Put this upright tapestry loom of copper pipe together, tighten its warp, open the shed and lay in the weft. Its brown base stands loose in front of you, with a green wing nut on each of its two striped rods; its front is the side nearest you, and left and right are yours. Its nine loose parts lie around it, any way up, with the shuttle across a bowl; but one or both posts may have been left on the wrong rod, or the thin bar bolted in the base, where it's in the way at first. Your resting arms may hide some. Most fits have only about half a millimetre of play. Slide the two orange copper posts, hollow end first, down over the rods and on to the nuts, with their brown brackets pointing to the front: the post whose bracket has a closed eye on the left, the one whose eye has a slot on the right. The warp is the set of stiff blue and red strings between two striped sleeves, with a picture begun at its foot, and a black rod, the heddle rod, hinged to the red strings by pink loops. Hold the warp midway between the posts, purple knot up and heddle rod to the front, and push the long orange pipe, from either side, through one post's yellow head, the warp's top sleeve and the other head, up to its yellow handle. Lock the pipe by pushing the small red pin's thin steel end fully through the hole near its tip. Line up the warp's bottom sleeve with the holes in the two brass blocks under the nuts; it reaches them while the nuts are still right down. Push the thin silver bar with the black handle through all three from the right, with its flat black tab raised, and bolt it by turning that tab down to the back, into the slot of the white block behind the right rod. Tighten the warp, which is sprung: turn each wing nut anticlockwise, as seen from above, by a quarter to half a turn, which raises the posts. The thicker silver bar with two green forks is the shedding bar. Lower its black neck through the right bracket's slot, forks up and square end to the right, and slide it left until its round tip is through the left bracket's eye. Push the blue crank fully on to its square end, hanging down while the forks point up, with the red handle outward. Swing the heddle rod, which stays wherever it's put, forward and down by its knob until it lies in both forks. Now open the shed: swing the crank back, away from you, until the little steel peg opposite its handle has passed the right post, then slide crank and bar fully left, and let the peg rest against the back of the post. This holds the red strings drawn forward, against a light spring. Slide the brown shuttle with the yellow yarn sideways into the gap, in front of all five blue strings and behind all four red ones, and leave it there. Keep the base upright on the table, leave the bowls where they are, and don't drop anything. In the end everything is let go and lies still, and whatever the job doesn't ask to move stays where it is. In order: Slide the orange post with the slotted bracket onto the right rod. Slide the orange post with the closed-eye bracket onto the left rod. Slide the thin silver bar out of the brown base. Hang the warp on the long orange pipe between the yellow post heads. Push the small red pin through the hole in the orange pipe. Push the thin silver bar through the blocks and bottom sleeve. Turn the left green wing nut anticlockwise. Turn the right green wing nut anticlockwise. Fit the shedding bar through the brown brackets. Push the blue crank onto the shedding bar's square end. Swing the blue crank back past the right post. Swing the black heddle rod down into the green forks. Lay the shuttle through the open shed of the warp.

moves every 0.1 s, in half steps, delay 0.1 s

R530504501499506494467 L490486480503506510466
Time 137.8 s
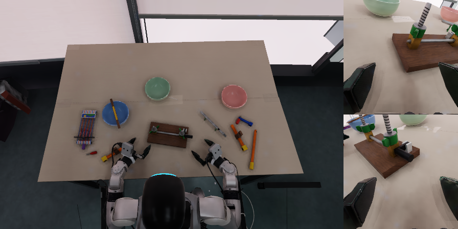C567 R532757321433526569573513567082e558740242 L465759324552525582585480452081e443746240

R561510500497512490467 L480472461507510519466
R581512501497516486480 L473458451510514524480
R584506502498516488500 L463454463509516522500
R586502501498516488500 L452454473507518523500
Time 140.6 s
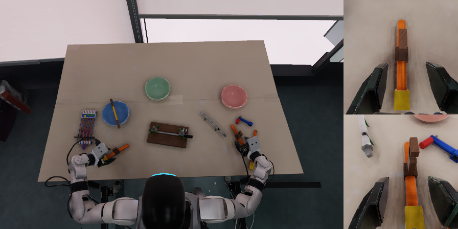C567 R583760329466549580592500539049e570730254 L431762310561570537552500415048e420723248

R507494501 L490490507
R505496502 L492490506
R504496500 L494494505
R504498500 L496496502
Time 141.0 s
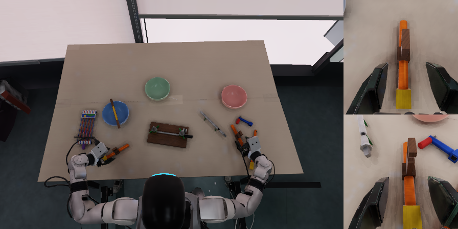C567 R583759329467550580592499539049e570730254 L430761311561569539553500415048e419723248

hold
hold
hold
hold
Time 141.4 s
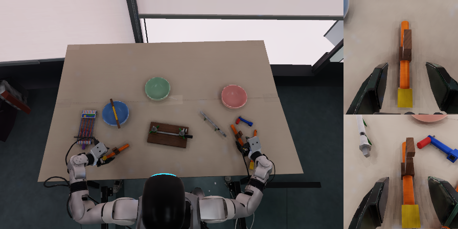C567 R584759329467550580592499538049e570729254 L430761311560569540554501416048e419723248

R495510512499500498485 L508512507499500503484
R493518522498500496485 L515522512499502503484
R492522520498500496492 L517526511499502503492
R493526513 L513530504
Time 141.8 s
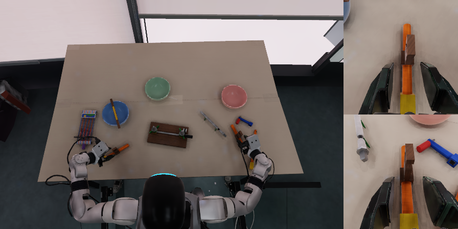C567 R583759331467550580592497539034e569730257 L431762313560569540554502416033e420724249

R492522511 L511526503
R490520512 L512522505
R493518508 L509518504
R493516508 L509518504
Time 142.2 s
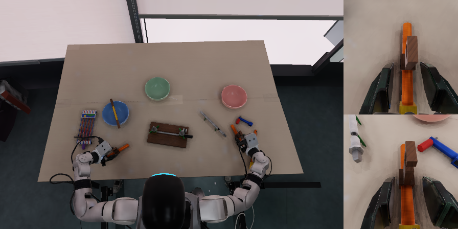C567 R583762334468550580592497539034e568730260 L433765314560569540554502416033e421726250

R491516509 L509520504
R489516510 L511520503
R490516507 L508518503
R491512505498498501476 L506512499499502503475
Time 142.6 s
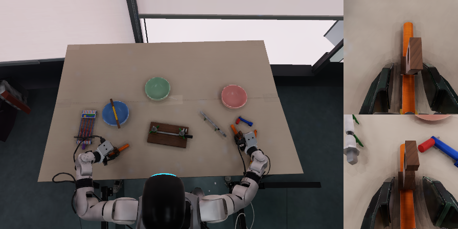C567 R582764335468550580592497538034e568730262 L434767315560569540554502416033e421727251

R492508502498498501476 L504508500499502503475
R493510499498500501488 L504506498499504503487
R492510497498500501490 L504506498498502501489
R492510497498500501490 L504506498498502501489
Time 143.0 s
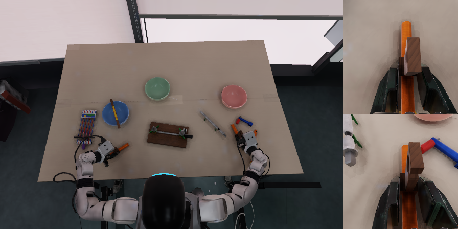C567 R582764336468550581592496539020e567730263 L434768315560570540554502416019e422727252

R492510497496498502490 L504506498498502501489
R494510497 L501506497
R494510497 L501506497
R495508496 L501506497
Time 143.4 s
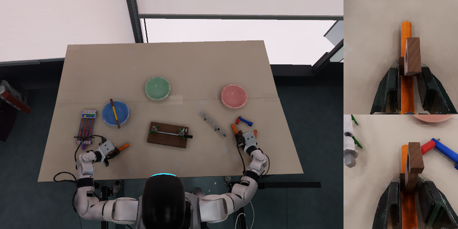C567 R582764336468550581592496539020e567730263 L435768315560570539553503415019e422727252

R497508495 L501506497
R497508495 L501504497
R498508496 L501504497
R498508496 L500504496
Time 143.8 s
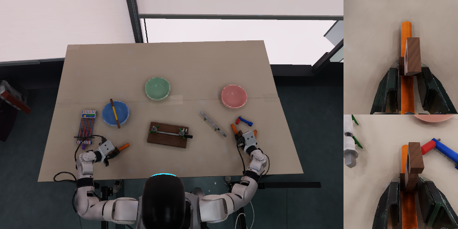C567 R582764337468550581592496539020e567730263 L435768315560570539552503415019e422727252

R498508496 L500504496
R499478498 L501476497
R498448501500500500490 L500446500
R480436513503490494490 L531442500512508501490
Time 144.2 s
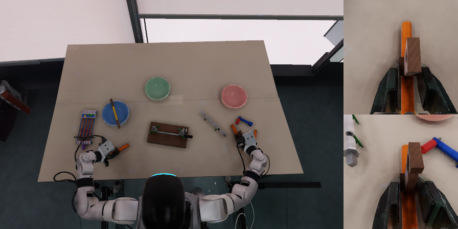C567 R581764336468552579592497539020e568730263 L434767314559571538553502415019e421727252

R464424534511478487490 L563448508528516497490
R467442533510480488490 L562468506526516498490
R463458528509476486490 L565472509529516499490
R458464528507474483490 L573478505533516499490
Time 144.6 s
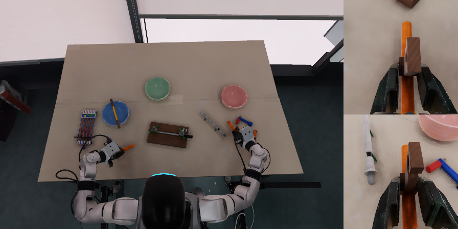C567 R575756339462553576587493548020e569728262 L443762314562568540547509412019e421726248

R463466528509474482490 L569482503531516500490
R461468525509474482490 L570482500531518500490
R456470525510472481490 L576480499531518500490
R460470523510474481490 L572482496529518499490
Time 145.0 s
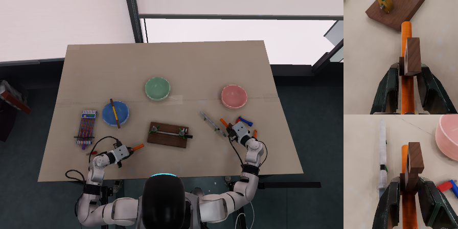C567 R567753342455555570578486561020e569727266 L455760314566560545539523411019e423730246

R459468521510474481490 L575482493530516498490
R456468518510472481490 L579482491532516497490
R458468519509474482490 L578482489529516496490
R457468518509474482490 L579482488529516496490
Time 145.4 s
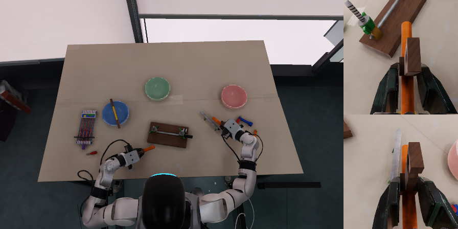C567 R558751345449558564565477573020e568725269 L467758313571552548532537413019e426734244

R456468516510472481490 L582482485530516493490
R460468514510474481490 L579482484529516492490
R459468512510474481490 L580482481530516489490
R456466511510472481490 L586482478530518489490
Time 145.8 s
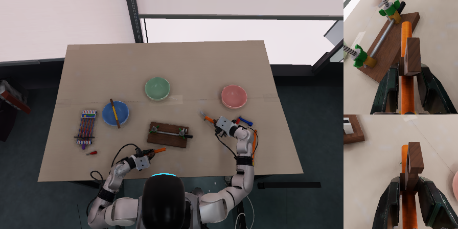C567 R550749346446562557552471580020e567724272 L479756311575543550528548417019e429737243

R461466511511474483490 L581480478528518488490
R460466509511474483490 L582480476529518487490
R457466509512472480490 L584482475529518483490
R462466509511474483490 L573484476526516484490
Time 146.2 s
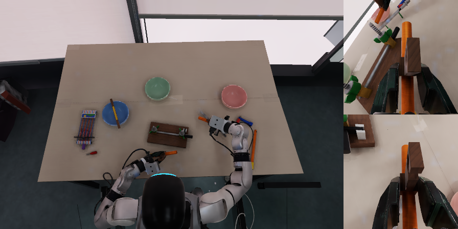C567 R541746346444567549533464587020e566722276 L493754308582528550525561425019e435742243

R461468507513472482490 L576484472526518484490
R457466504512470480490 L581482469528522481490
R463468503512476485490 L569484471522518482490
R461468502513474482490 L569486469522520482490
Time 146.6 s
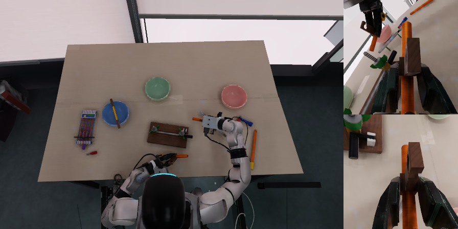C567 R534743346444572542514458590020e565720279 L505752305588513545524570433019e440745244

R456466502514470479490 L576484468525522478490
R464468505512476485490 L562484472520520483490
R466470500511476483490 L535490475510512488490
R461468498514472479490 L514490484503506494490
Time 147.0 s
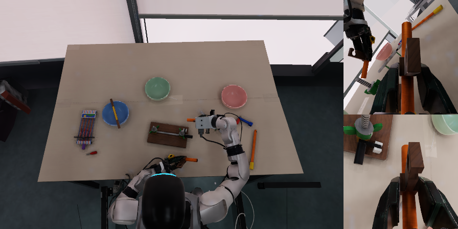C567 R527741344447576536496455589020e563718282 L515752302593501538524576439019e445748248

R453460495518464475490 L512486489501504493490
R454462494518464473490 L511488490502504495490
R458464492518464473490 L511486490502504495490
R460466492518466473490 L509488491502504495490
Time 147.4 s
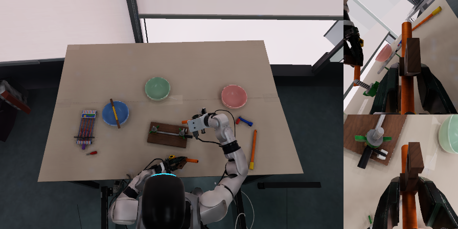C567 R520738342452582531471452583020e561715285 L515752301593500537524576439019e445748248

R463466490518466473490 L507488492502504495490
R464464491519466472490 L504490495
R468464490519466472490 L502492499
R470464491518466470490e490458516 L500494500
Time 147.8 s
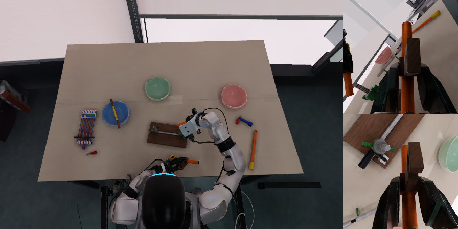C567 R513735338461588528447453571020e558711289 L516751300593499536524576440019e445748248

R472464490518468470490e492454515
R476468488518470470490
R476470483517470471490
R479464486518470470490
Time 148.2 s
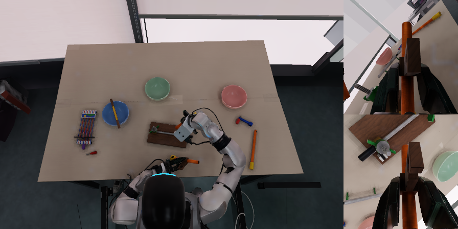C567 R509732335473592529426461555020e556705291 L516750300593498536525576440019e445748248

R483462489520470469490
R487464489520472469490e490448507
R493464490519472468490e493444504
R495470489517474467490
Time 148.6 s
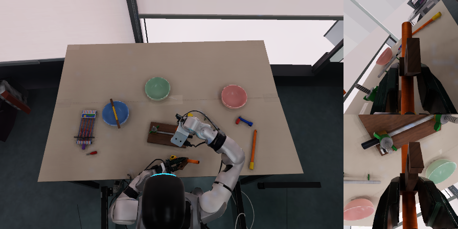C567 R507729331487593536411473537020e554700293 L516750300593498536525576440019e445748248

R496480488513474469490
R500480491517474468490
R505484497519476468490e492462497
R504490500520476465490e488458499
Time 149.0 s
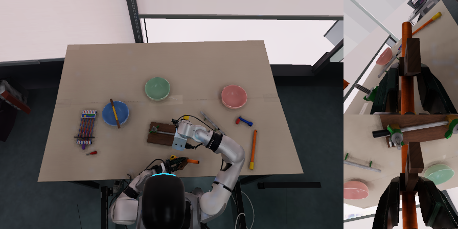C567 R508728328500591540403491521020e553694294 L516750300593498536525576440019e445748248

R504494503513484477490
R500502504506492490490
R495500507506496499490
R493500508507498501490e498480496
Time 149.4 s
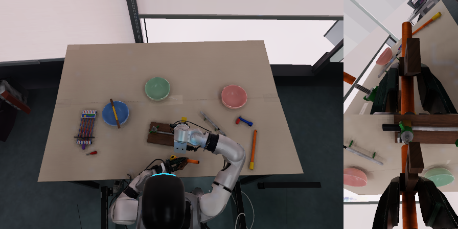C567 R510730327509589545401504512020e552690293 L516750300593498536525576440019e445748248

R493500508505498502490e497476495
R497496506
R496494505
R495492503
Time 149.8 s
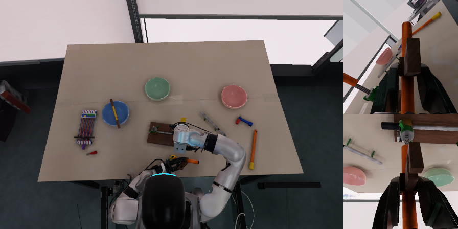C567 R510731328510588547401505511020e551688293 L516750300593498536525576439019e445748248

R495492503
R495492503
R495492503
R495492503
R495492503
R495492503
R496490502
R498486501500500500490
R498486501
R496488502
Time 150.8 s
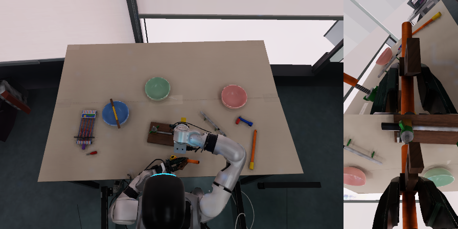C567 R510731327510588546401505511020e551688293 L516750300593498536525576439019e445748248

R495488507505500504490
R492488511505502506490
R492488511505502506490e498482496
R496488509505502506490e498482496
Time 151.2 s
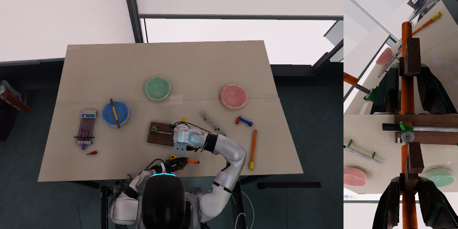C567 R510731328510588546401505512020e551687293 L516750300593498536525576439019e445748248

R498488505
R496490505
R494488505
R494488505
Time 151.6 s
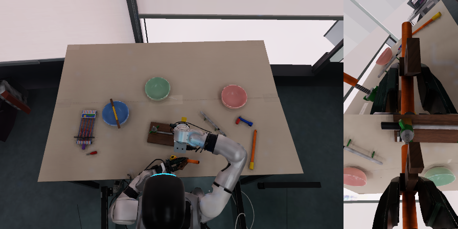C567 R510731328509588547401504513020e551686292 L516750300593498536525576439019e445748248

R496490505
R496494502
hold
hold
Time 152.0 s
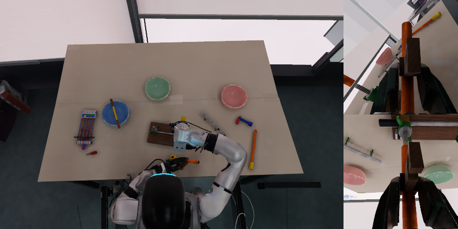C567 R509730329508587548401502513020e551685292 L516750300593498536525576439019e445748248

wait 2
R502500499
R503502496
R503506496
R502508499
R503512501
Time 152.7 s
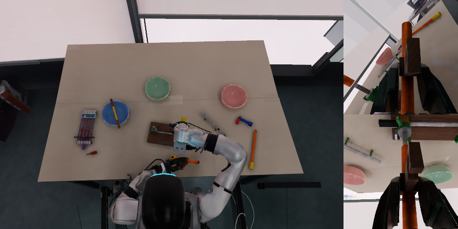C567 R509730328507587548401502512020e551685292 L516750300593498536525576439019e445748248

R503514501e497492499
R503516501e497492499
R504518500
R504522498
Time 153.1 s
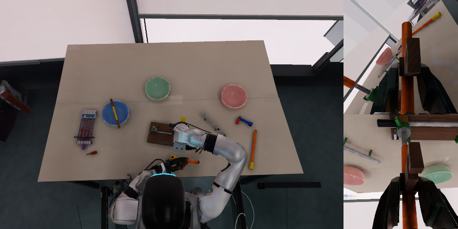C567 R509731329507587549401502512020e551684292 L516750300593498536525576439019e445748248

R504522498
R502520499
R499522498
R499522498
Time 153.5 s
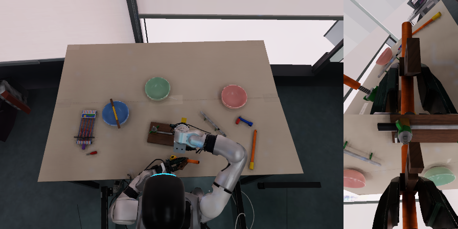C567 R509734329508587548401501513020e551685292 L516750300593498536525576439019e445748248

R500522500
R502520499
R499522498
R499520498
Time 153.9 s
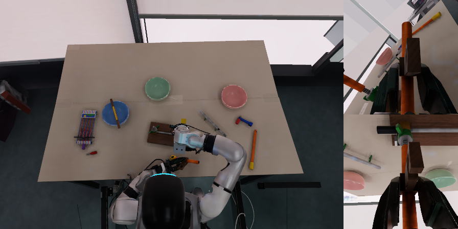C567 R509737329508587548401501513020e551687293 L516750300593498536525576439019e445748248

R500520500
R500520500
R500520500
R501514497
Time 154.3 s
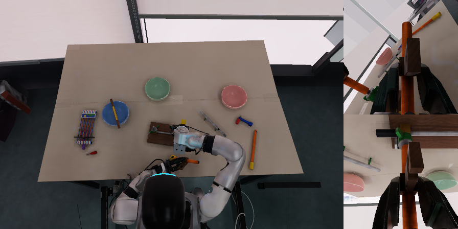C567 R509739329508588548401502513020e551688293 L516750300593498536525576439019e445748248

R501508497
R499506498
R500506500
R502506499
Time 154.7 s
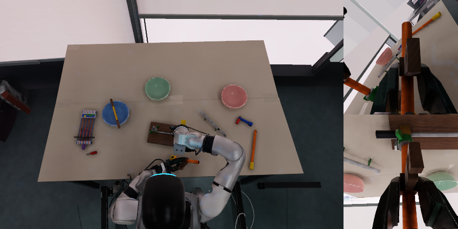C567 R509740329508587548401502513020e551688293 L516750300593498536525576439019e445748248

R501504497
R499502498
hold
hold
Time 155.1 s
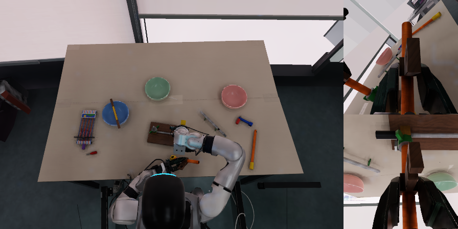C567 R509740329508587548401502513020e551688293 L516750300593498536525576439019e445748248

L495500496
L489500492
L485500488
L485498488
L485496488
L483496489
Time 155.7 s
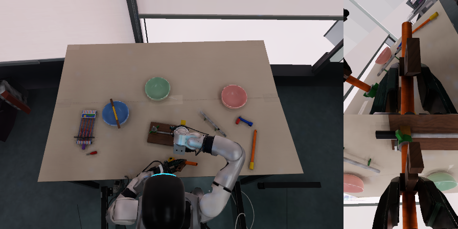C567 R509740329508587548401502513020e551688294 L514751298594499535524576439019e443747246

L483496489
L483496489
L483496489
L483498489
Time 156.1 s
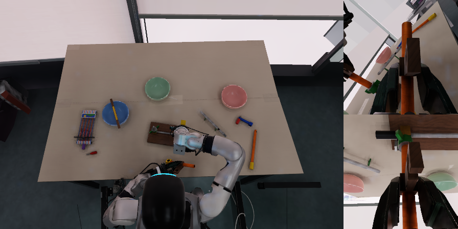C567 R509740329508587548401502513020e551688294 L511751296594498535524576439019e441746244

L486498489
L487498489500500500490
L493500490499504503490
L496502493498506505490
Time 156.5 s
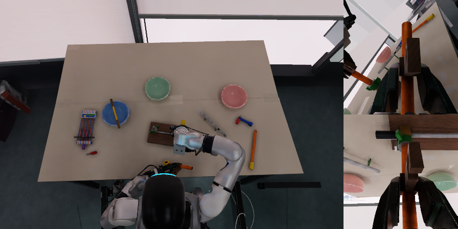C567 R509740329508587548401502513020e551688294 L509751294594499535524576439019e439745242

L497504495497508508490
L497504495497506508490
L495506496497506508490
L494508497499506507490
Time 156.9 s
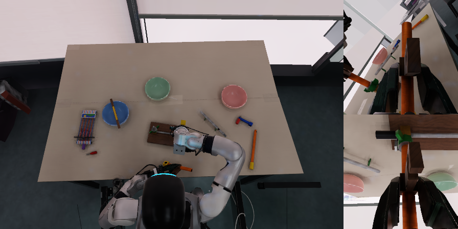C567 R509740329508587548401502513020e551688294 L509751293595503530517577438019e438744243

L490508498498504510490
L490508498498504510490
L488506499498504510490
L488506499498504510490
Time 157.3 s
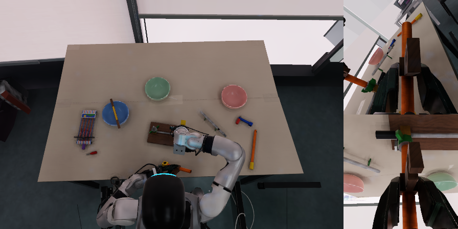C567 R509740329508587548401502513020e551688294 L508752292596508527511577438019e436743244

L487506500500502509490
L487506500500502509490
L485506501501502511490
L485506501499504512490
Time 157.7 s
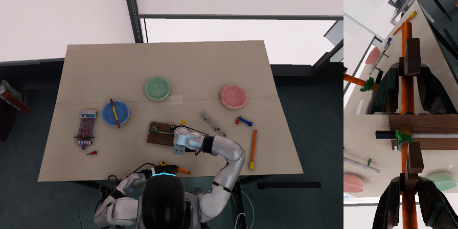C567 R509740329508587548401502513020e551688294 L506753291596514524504578438019e434741244

L484506504499502512490
L484506504500502509490
L484506504500502509490
L485506506501502511490
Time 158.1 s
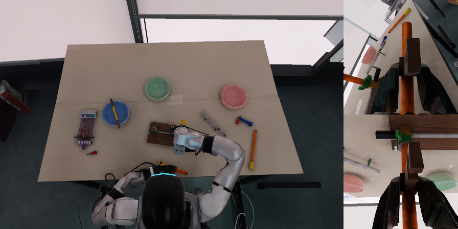C567 R509740329508587548401502513020e551688294 L504754291596520521498578438019e432740245

L483506506501502511490
L482506509501500511490
L481506512501500511490
L482504514504500512490
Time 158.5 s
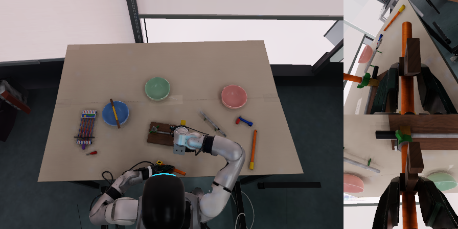C567 R509740329508587548401502513020e551688294 L501755292595526519491578438019e430738246

L481504516504498512490
L480506517504498512490
L479506520504498512490
L480506522504498512490
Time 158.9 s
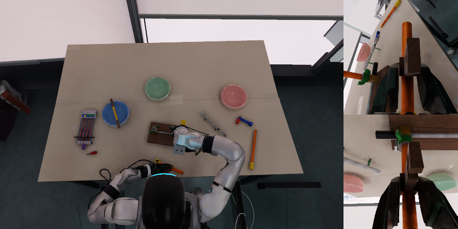C567 R509740329508587548401502513020e551688294 L499756293593531519485579441019e429737248

L479508524504496512490
L477508525504496512490
L475506526504496512490
L476506528504496512490
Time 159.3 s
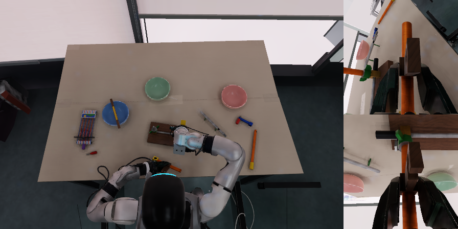C567 R509740329508587548401502513020e551688294 L497757296591536519480580443020e428736250

L478504527505496511490
L478504527505496511490
L477504530505496511490
L477502530505496511490
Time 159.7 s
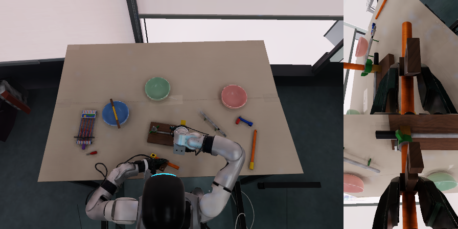C567 R509740329508587548401502513020e550688294 L495757299589541521476580445019e427735252

R500500500500500500518 L474502533506494512490
R500500500500500500518 L474500536507494514490
R502480481500502500512 L467494558513492520490
R500458462 L457490574516492528490
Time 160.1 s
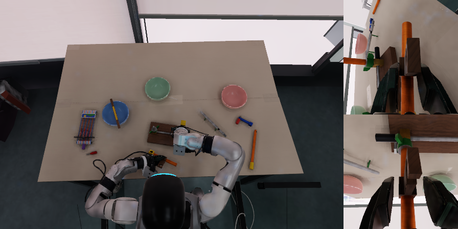C567 R509741328508588547401503512036e551688293 L492757304586546522470581449019e427734255

R496462466 L463494559513492520490
R493460465502504517500 L463492559515492524490
R494452463502508530500 L462486571520494530490
R495458469503506528500 L466484565518494527490
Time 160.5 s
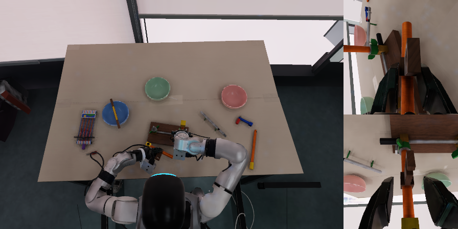C567 R509735321504588547401498513036e553686291 L488755313579554528460580456019e426732261

R485466472502504530500 L468484555517494529490
R482470473503504537500e529490474 L471478553520496535490
R479474473501508545500 L475462556526500538490
R473480474501506545500 L478460545526502538490
